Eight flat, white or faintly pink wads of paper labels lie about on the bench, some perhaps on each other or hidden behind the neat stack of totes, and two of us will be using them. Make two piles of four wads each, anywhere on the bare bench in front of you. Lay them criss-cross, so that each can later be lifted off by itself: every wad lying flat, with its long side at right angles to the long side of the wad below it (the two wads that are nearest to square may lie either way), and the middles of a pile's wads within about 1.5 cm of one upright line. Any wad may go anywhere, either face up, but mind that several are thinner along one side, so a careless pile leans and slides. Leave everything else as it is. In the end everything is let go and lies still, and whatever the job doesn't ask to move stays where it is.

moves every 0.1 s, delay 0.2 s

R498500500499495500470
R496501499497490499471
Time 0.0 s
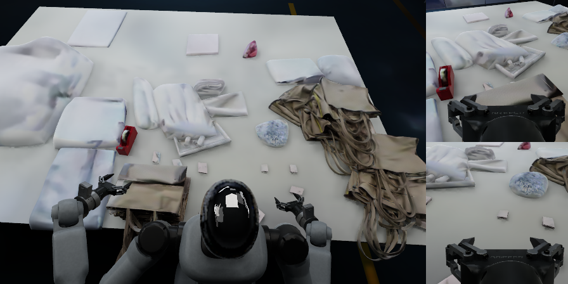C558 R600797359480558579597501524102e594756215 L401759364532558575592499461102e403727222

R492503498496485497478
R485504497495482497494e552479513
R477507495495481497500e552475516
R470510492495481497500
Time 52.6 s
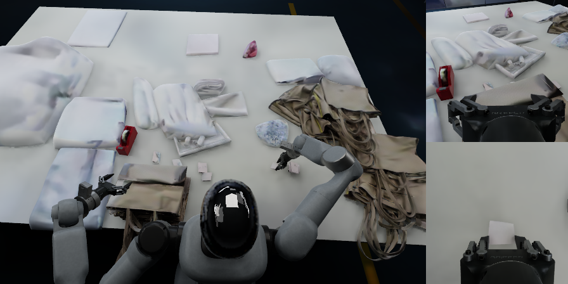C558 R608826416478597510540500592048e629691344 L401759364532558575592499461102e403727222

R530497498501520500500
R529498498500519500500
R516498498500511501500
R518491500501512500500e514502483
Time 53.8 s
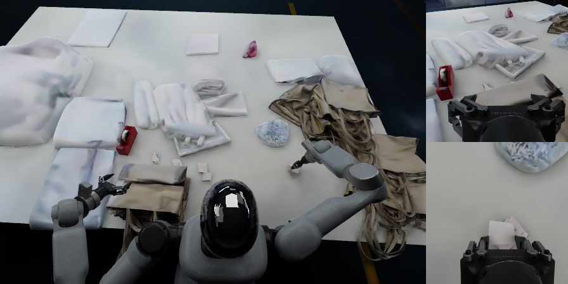C558 R632819413487597522584499554048e643691327 L401759364532558575592499461102e403727222

R498499502
R499499502
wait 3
R502502500500507500500
R504504500500514500500
R504507497499516501500
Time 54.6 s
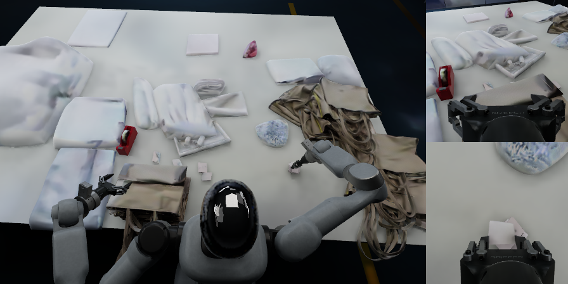C558 R632818414489597523587498550048e643691326 L401759364532558575592499461102e403727222

R503508497499515501500e499498502
R504507499500515500500e497495504
R505506498500515499500
R504507497500516500500
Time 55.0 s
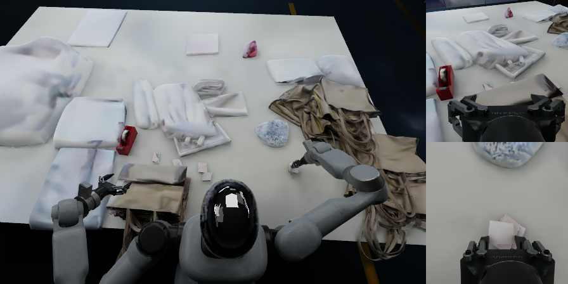C558 R634821414493597525596499528048e644692326 L401759364532558575592499461102e403727222

R503508497500516500500
R502508497499516500500e494496508
R500508498499515501500e491493511
R502507499500508499500
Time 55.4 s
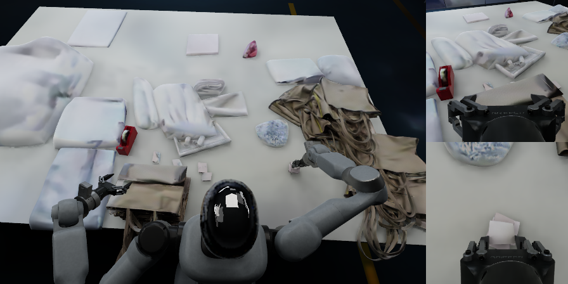C558 R635824413499597526600500504048e643692326 L401759364532558575592499461102e403727222

R502507498
R501508497e492496510
R501508498e490494512
R502506499
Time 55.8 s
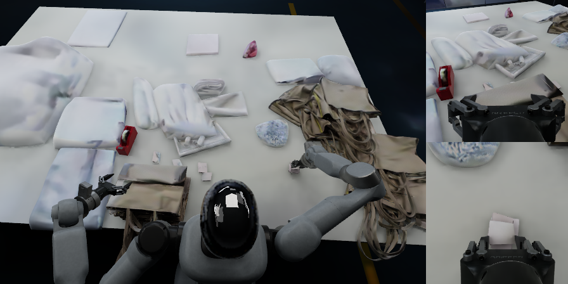C558 R635826413501597526600500496048e641691329 L401759364532558575592499461102e403727222

R502504499
R501502499
hold
hold
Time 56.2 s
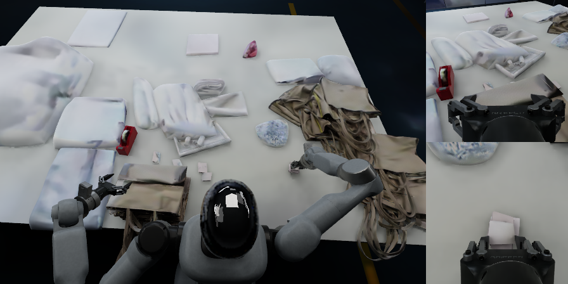C558 R636827413502597526600499497048e639690332 L401759364532558575592499461102e402727222

hold
R500501499500500500521 L501500500498505501474
R500501499500500500521 L502500500497510501474
R500495499499500500516 L501500502496511502480e477467514
R500489499e494486503 L500501502496510502494e479466514
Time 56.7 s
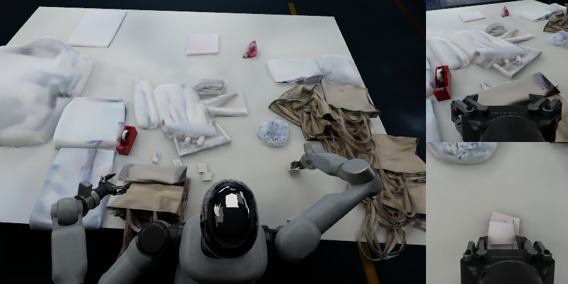C558 R636827413502597526600499497064e639689332 L402759364537560571589499454081e399723225

R500484502e493482502 L502501502496511503500
R500487501 L501501501497508502500
R501491495 L501500502498505501500
R501493489 L501501502499504501500
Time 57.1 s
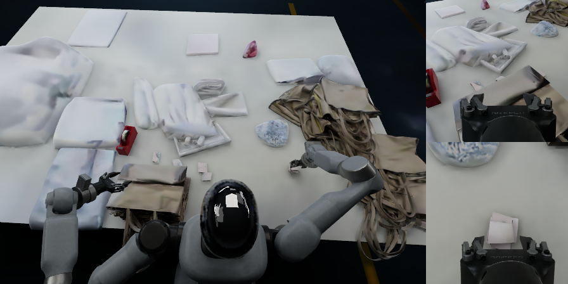C558 R636823413502597525600499497068e638685332 L403759364545564562581499442076e392715230

R502492486e499484494 L502500502499505502500
R501492486e496482496 L503500501499505502500
R501491487 L503500502499505501500
R500491487 L503501502498505501500
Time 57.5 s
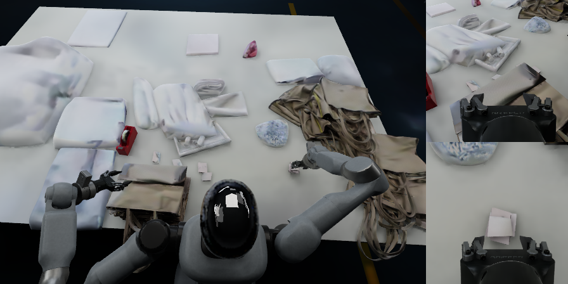C558 R637820409502597525600499497068e638681329 L404759365548566558577500437076e389713234

R501491487 L502500503498505501500
R501493490e497487496 L502500502499504501500
R501494490e495486497 L502500502499504501500
R501492488 L504501502499505502500
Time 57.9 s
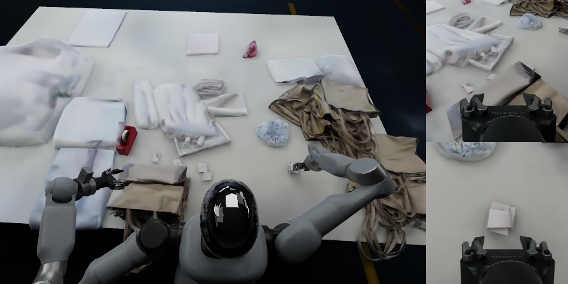C558 R637817404501597525600500496068e639677325 L406759366551568553573499432076e386711238

R501491487 L504500503499505502500
R501491487 L504500503499505501500
R501492487 L504500503499505501500
R501492487 L504501503498505502500
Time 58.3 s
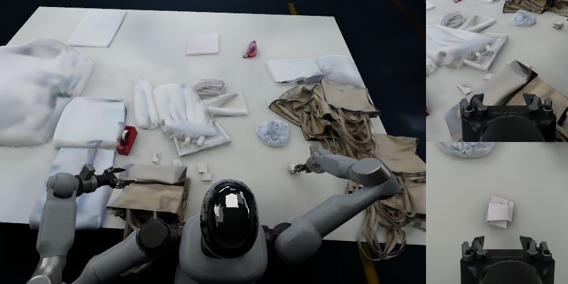C558 R637813400502597525600499497068e639673322 L408759367553569549568500427076e383711242

R501492487 L504501503498505502500e493503512
R500493489 L503500502499504501500e495504509
R500493489 L504500503500504501500
R501493488 L505501503499504501500
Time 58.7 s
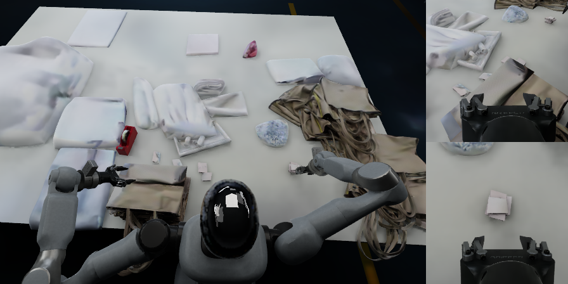C558 R637810395502597525600499497068e640670317 L410760368555571544563499422076e381710247

R501492487 L507501504499505501500
R501492487 L505501504499505502500
R501492487 L506500504499505502500
R501492487 L506500504499505502500
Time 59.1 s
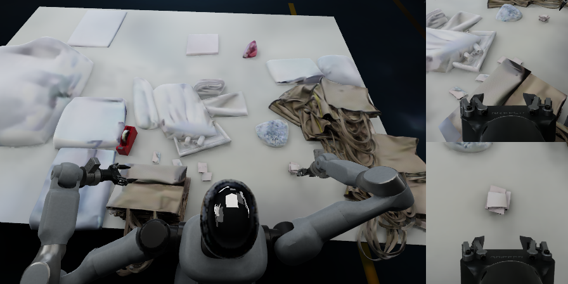C558 R638807390502597525600499497068e641667311 L412760369556573539557500418076e379710251

R501492487 L506501503499505502500
R501493490e504498484 L504501502499504501500
R500497495e504501489 L507501504499506501500
L509501507498508502500
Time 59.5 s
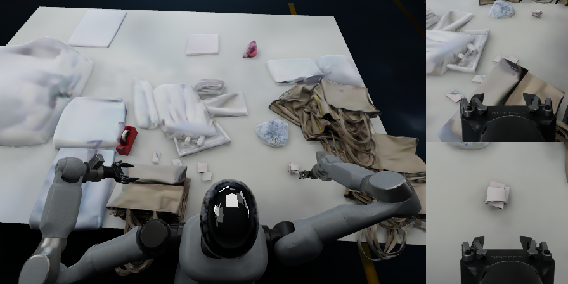C558 R638804385502597525600499497068e642666307 L415760370557574535552500415076e377709256

L512501508498509503500
L511501508499508503500
L509501505499506502500
L509501505499506502500
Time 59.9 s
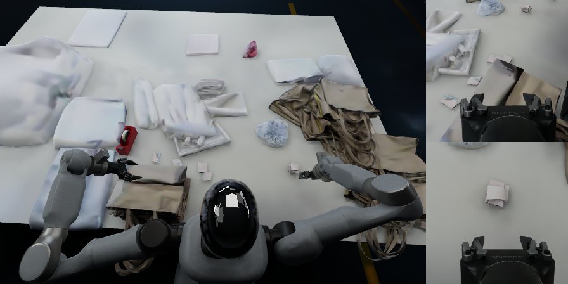C558 R638804385502597525600499497068e642666305 L419761373558577526542500409076e374709264

L510502506499507503500e495504520
L512502508499508503500e495504522
L512501508499507502500
L511502507499507502500
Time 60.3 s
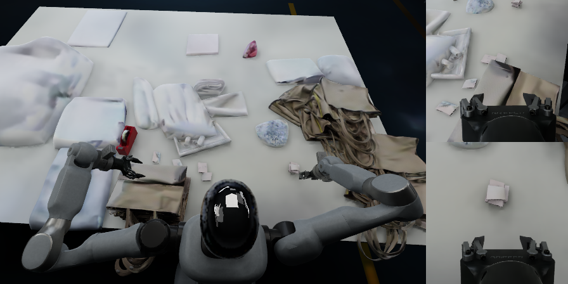C558 R638804385502597525600499497068e642666305 L424762375557580519533500405076e373709272

L511502507499507502500
L512502507500507503500
L512503507500507503500
L512503507499508502500
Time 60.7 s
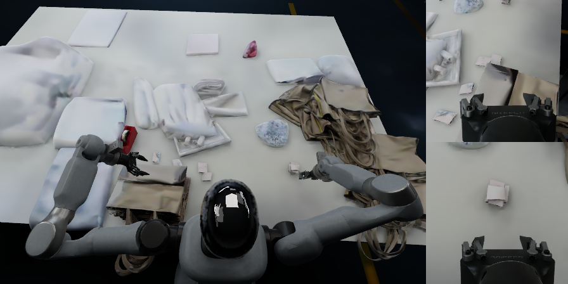C558 R638804385502597525600499497068e642666305 L428762378556582513523500403076e372709281

L512503507499507502500
L507502506500505502500
L508502505500505502500
L510502506499506502500
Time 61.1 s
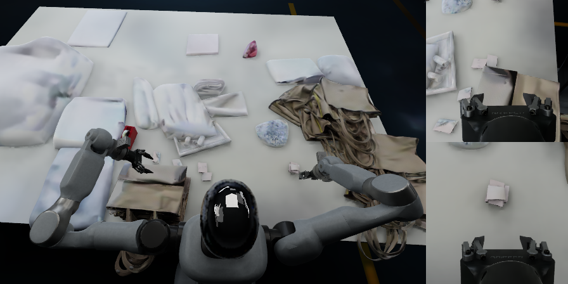C558 R638804385502597525600499497068e642666305 L433763380555583508514500401076e372708289

L512503507499507503500
L511503508500507503500
L512503507500507502500
L510503506500505502500
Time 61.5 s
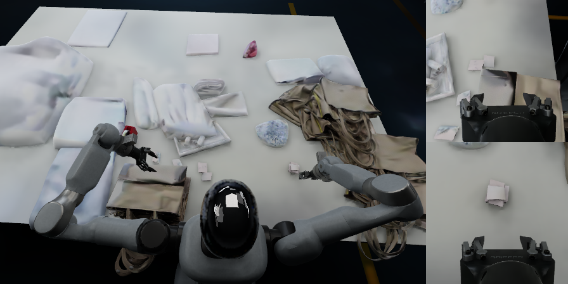C558 R638804385502597525600499497068e642666305 L438764383552585502504500400076e372708296

L510503506500505502500
L511504506500506502500
L511504507499507502500
L511505506499506503500e504490520
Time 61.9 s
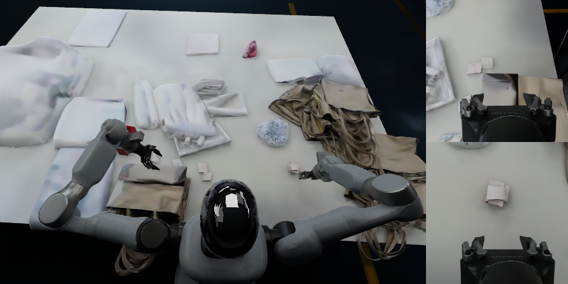C558 R638804385502597525600499497068e642666305 L442765385550587499496501400076e374707304

L511504508500506503500
L511503507500506502500
L510503507500506502500
L510504507501506502500
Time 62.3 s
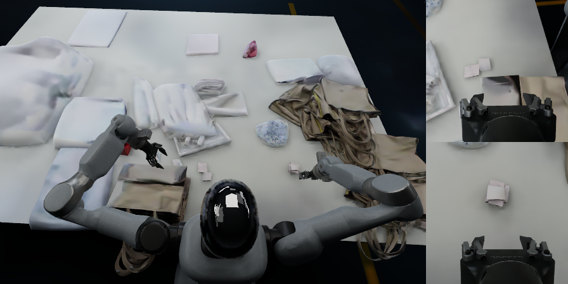C558 R638804385502597525600499497068e642666305 L447767388547588494487500401076e376704312

L511505507501506502500
L511506507500506503500e507488518
L511506507500506503500e509485519
L511504508500506502500
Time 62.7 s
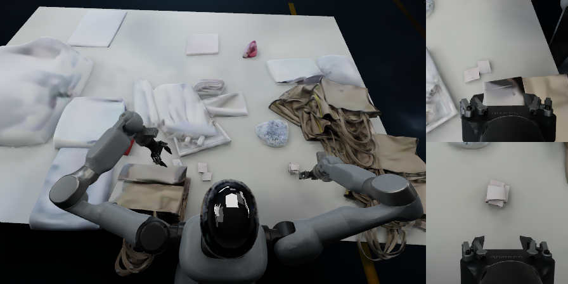C558 R638804385502597525600499497068e642666305 L452769390543590490478500402076e378702319

L510504508500506502500
L511505508501506502500
L511507507501506502500
L511507507500506502500e511484517
